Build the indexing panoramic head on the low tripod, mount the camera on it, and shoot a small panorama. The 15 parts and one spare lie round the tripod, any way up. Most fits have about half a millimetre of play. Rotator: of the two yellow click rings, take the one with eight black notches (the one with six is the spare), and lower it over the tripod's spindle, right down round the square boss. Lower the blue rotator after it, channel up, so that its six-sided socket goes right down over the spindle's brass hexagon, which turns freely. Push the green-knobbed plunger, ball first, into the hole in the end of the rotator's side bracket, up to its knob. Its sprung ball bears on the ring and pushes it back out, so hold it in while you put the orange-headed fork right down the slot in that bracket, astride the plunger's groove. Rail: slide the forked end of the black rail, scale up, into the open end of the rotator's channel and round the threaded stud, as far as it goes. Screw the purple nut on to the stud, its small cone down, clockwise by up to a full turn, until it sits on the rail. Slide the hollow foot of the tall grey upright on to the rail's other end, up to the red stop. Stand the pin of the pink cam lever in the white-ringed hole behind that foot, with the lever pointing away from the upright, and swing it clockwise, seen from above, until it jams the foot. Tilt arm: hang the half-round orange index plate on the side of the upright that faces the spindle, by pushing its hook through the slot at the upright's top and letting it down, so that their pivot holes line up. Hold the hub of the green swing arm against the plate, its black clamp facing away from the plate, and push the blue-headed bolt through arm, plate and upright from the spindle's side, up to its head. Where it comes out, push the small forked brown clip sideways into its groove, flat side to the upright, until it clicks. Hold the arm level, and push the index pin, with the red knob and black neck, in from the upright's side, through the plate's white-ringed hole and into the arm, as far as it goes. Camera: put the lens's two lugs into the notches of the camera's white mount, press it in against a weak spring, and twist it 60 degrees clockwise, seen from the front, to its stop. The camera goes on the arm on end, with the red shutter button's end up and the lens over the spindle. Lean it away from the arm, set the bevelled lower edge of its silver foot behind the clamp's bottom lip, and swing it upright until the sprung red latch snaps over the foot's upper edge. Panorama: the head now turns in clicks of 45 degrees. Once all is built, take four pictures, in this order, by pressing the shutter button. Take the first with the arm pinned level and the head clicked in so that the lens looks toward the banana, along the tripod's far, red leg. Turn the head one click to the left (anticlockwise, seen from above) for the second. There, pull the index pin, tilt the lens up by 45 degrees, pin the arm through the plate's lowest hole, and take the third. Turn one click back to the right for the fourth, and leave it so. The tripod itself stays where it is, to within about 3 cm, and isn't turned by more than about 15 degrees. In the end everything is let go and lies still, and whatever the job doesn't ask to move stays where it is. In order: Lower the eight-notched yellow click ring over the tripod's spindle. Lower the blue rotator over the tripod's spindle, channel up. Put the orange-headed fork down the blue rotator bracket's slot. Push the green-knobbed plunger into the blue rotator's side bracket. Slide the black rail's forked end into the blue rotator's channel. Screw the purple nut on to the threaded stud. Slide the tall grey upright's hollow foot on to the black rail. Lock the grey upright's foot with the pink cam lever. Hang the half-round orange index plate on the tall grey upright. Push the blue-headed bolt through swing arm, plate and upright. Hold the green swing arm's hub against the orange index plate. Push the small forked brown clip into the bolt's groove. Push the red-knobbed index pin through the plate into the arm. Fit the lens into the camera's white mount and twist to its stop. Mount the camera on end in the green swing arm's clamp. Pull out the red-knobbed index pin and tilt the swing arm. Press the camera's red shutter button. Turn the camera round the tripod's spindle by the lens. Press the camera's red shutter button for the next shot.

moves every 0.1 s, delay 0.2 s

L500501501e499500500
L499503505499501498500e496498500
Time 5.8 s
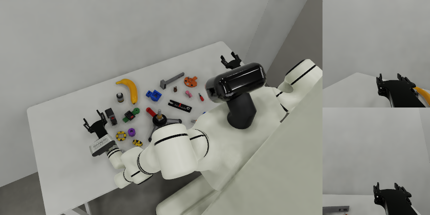C556 R588717479457487590590502543061e612682380 L420723388444494583582482554061e482678311

L498506512499503495500e490496500
L496507517498504493500e485493500
L496509521497504492500e481491500
L497509525496506490500e479489501
L500509529496507488500e476486502
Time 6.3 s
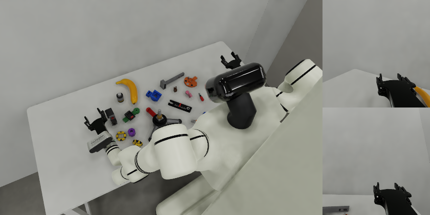C556 R588717479457487590590502543061e612682380 L420726394447501585582476552061e478676312

L502507531495508488500e476484504
L507507534493510488500e474481505
L511504533491511488500e472477505
L516501531490511489500e471473505
L521498527489511490500e473471506
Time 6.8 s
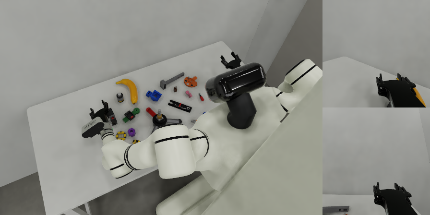C556 R588717479457487590590502543061e612682380 L423732410463521590582461543061e466668313

L525495522488512491500e474468505
L527492516487512492500e475465505
L528490509485512495500e477463505
L529488501484512496500e479461504
L527486493484512498500e482459503
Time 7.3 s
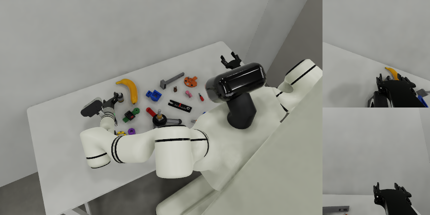C556 R588717479457487590590502543061e612682380 L438732421489547588582454535061e453652316

L524485486484512501500e485459502
L520484479483511504500e488460500
L514483474484510507500e491462496
L512483468484505504500e493462497
L504484465485507510500e496462497
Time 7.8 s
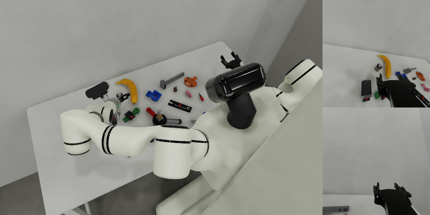C556 R588717479457487590590502543061e612682380 L453726414506571570588464530061e445632317

L498481468487507511500e498465497
L494482467488505511500e499468495
L493481470490504510500e501471495
L491482473492504510500e501475495
L490484477493502509500e502479495
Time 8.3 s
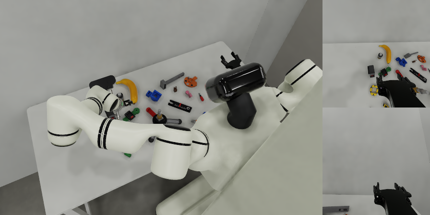C556 R588717479457487590590502543061e612682380 L456718396500587549595484528061e443615315

L491487481494501507500e502484496
L493490487496501505500e502489497
L495494492498501504500e501493498
L498497498e500497499
hold
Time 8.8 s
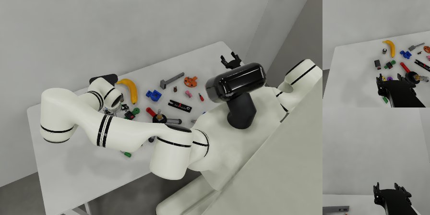C556 R588717479457487590590502543061e612682380 L452712386491591539597499525061e444607313

hold
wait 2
R499499500e500500500
R497498501500498500500e500500501
R494497501500497501500e502498504
R489492503500495501500e501498505
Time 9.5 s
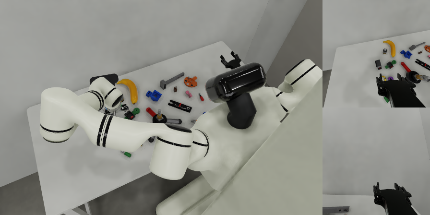C556 R587717479457487589590502544061e612682379 L452712386490591539597500525061e444606313

R486489504500493502500e501498504
R483489503500492501500e503497507
R479487504500490501500e503496508
R478485505500489501500e503495510
R475483504500488501500e503495510
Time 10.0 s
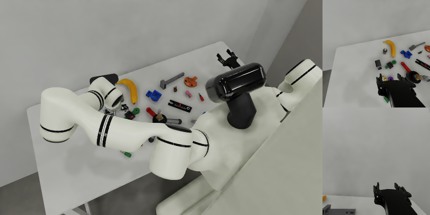C556 R580713480447486584584505554061e613682381 L452712386490591539597500525061e444606313

R472483501499486500500e502496508
R470482500498486500500e502496507
R469483499498485499500e502495509
R468485497497485498500e503492513
R466485496496484497500e503492512
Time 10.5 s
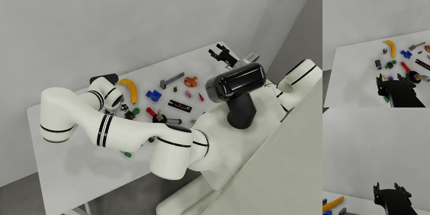C556 R567706480429488569569509572061e614679385 L452712386490591539597500525061e444606313

R467486493496484496500e503492513
R467487492495484495500e503491514
R467489490495485494500e502490513
R469491488494485493500e502490513
R470494486493485492500e502489514
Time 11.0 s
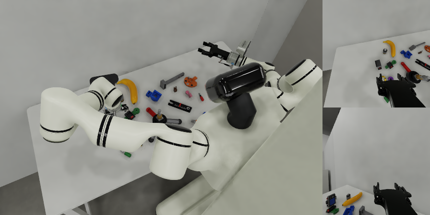C556 R549700476412499547546515587061e616675392 L452712386490591539597500525061e444606313

R472495486494486490500e503488514
R474497485494488489500e503489512
R477499485494489488500e503489511
R480501484493490487500e502488512
R483502485494492486500e502487512
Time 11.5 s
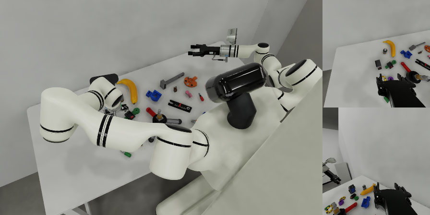C556 R535699468405520522527524593061e617669398 L452712386490591539597500525061e444606313

R485504485495493485500e503487512
R488506486495495484500e502486512
R491506487496496485500e502485512
R494507488497497485500e502485511
R497507490498499484500e501484511
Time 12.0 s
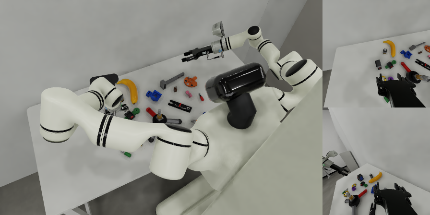C556 R527704459412547506523532592061e618662405 L452712386490591539597500525061e444606313

R498506491499500485500e501484510
R500507492500501486500e501484510
R502507493500502486500e501484509
R504506494501503487500e500483509
R504505496502503488500e501483508
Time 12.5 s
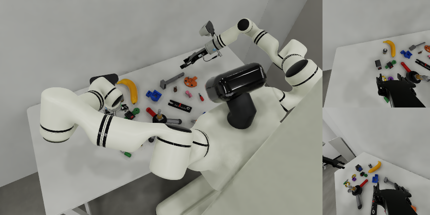C556 R528709453429570503534531589061e619655410 L452712386490591539597500525061e444606313

R506505496502504489500e500484508
R506503497503504490500e500484507
R507504497503504491500e500484506
R507503498503505492500e500484506
R508503497503505492500e500484505
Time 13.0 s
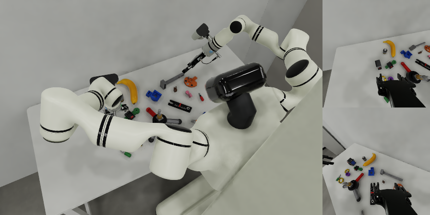C556 R532714451446584509548521585061e619646414 L452712386490591539597500525061e444606313

R508502497504504493500e500485505
R508501498504504494500e501486504
R508501498503505495500e501486503
R507501497503504496500e501487503
R507500497503504497500e501488502
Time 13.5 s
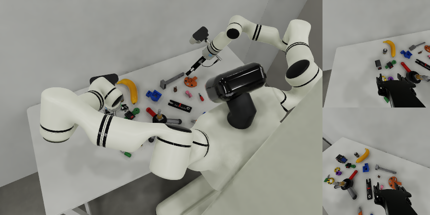C556 R538717450460590518560511580061e619639416 L452712386490591539597500525061e444606313

R507500497503504497500e501488502
R507501496503503498500e501489502
R506500496502502498500e501490501
R506500497502503498500e500491501
R505500497502503499500e500492501
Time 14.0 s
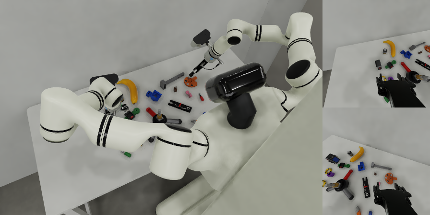C556 R543718449468591525567504574061e620633417 L452712386490591539597500525061e444606313

R504501495501501499500e501494501
R503500496501501499500e500495501
R502500496e500496500
R501500497500500500500e500497500
R500500497e500498500
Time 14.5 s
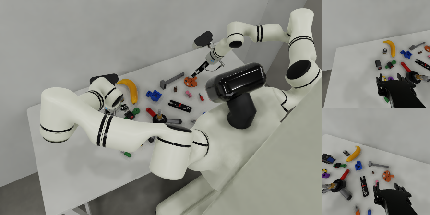C556 R546718448471591529571500570061e620630418 L452712386490591539597500525061e444606313

R498500497e499499500
R498501496
R498501497
R498501497
R499500497
R499500498
hold
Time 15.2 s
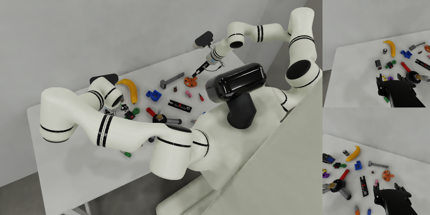C556 R546718448472591529571500570061e620629418 L452712386490591539597500525061e444606314

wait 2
R507499487496504498500 L510501492496497497500
R513497474493506495500 L520502485492494495500
R515495469492506494500 L526502484491493495500
R515495469492507494500 L527502484491493496500
R514496472492506494500 L525503485491495496500
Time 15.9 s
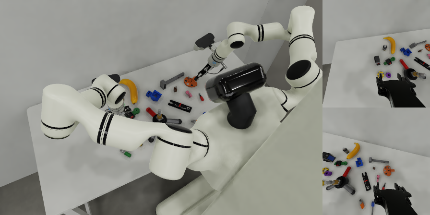C556 R549718440477594524576502565061e619627418 L457712381491594532595498531061e445606316

R512495473493505494500 L524503486491495496500e502507513
R512495475494506494500 L522502487492494497500e502508512
R510496478495504495500 L518503487493495497500
R508497483496503496500 L515502490494497497500
R505498489497502498500 L509501495497498499500
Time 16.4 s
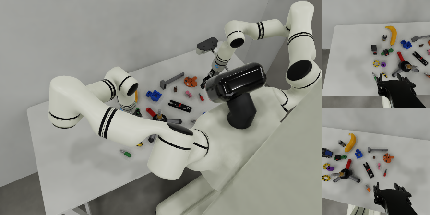C556 R557716426490599512583502555061e616624419 L468714373494599516590498543061e446607323

R504498491498501498500 L508501496497498499500
R505499491498502498500 L508501495497498499500
R504499491498502498500 L507501495497498499500
R504499492 L506501495
R503499493498501498500 L506501496498499499500
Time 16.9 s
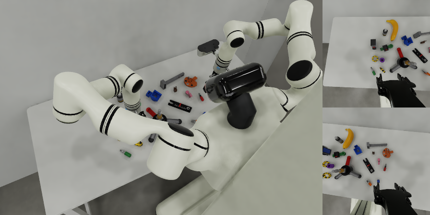C556 R559715420494600508586501551061e615623419 L473714370496600509588499547061e447608326

R504499493498501498500 L506501496497498499500
R503499494499501499500 L505501496497498499500
R503499495499501499500 L504501497
R502499498 L502501499
hold
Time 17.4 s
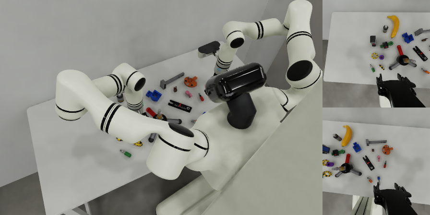C556 R561715416497600505587500550061e614623419 L476714368498600505587500549061e448608328

hold
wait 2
L499504498502502500500
L498507497504505499500
L496511495507509498500
L494514495510512498500
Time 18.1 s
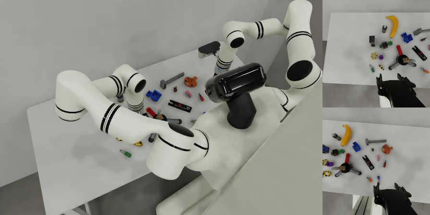C556 R561715416497600505587500549061e614623419 L476715368498600507589498546061e447609326

L494517492511513498500
L494518492512513498500
L495518491512513499500
L495518490512513500500e496519457
L495518491512513500500e499522456
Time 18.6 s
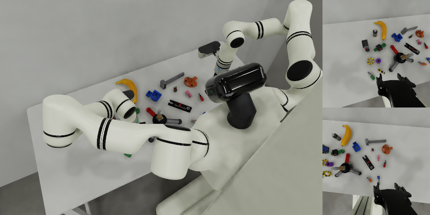C556 R561715416497600505587500549061e614623419 L474723367505596527597489522061e443613311

L495519489512511500500
L495519490513511501500
L496519491513512502500
L496520490513511502500
L498519491513511502500
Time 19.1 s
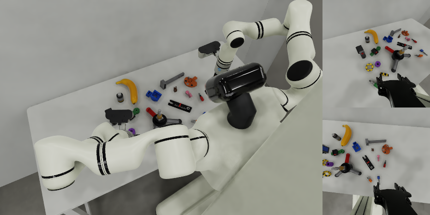C556 R561715416497600505587500549061e614623419 L471732364512587547599490493061e444623292

L499519492512510502500
L500517495510508502500
L500514497508505502500
L501510500505502501500
L502509501
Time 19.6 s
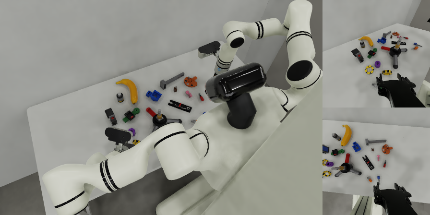C556 R561715416497600505587500549061e614623419 L469741361518577562596499473061e448634281

L501507503
L501506503501501500500
L502506503
L502507503
L501505502
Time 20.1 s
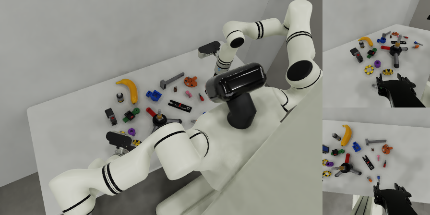C556 R561715416497600505587500549061e614623419 L470745361518575564596500472061e450639280

L501502501
hold
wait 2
L501502502
L502504504
L502504503501501500500
